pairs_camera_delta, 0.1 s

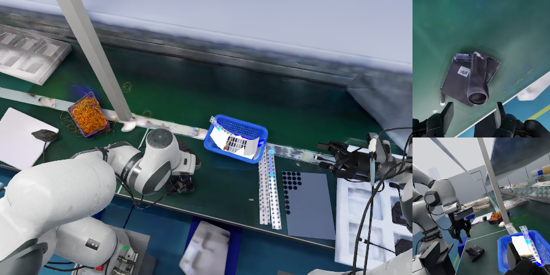R 372 56 884, -97 -21 11, 22 -64 74, 89. L -122 169 1008, 1 48 88, 63 68 -38, 62. Camera 1076, 0 -48 -88

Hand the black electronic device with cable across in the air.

R: rotation rx=+0.0 ry=-0.1 rz=+0.1 | L: position x=+0 y=+1 z=+2 rotation rx=-0.2 ry=+0.2 rz=+0.1 grip=-1
